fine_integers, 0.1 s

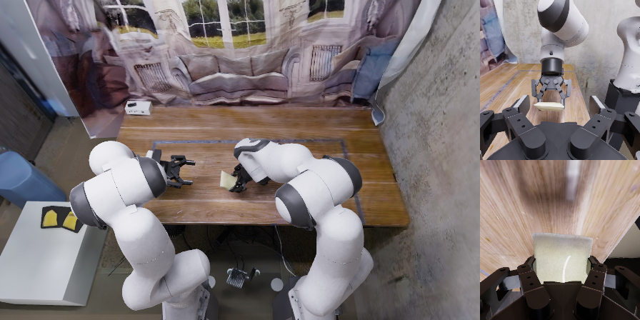R 455 72 99, -1 63 -78, -100 0 1, 61. L 430 231 235, -2 -98 -18, -100 2 1, 85. Camera -161 35 1229, 55 0 -84, 0 -100 0
45485,7215,9869,-18330,18336,6563,6056,43000,23134,23510,13338,-13413,10973,8499

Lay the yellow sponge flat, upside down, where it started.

44687,6164,8620,-19891,19723,4494,2066,43048,23558,23730,13638,-13569,11023,8500
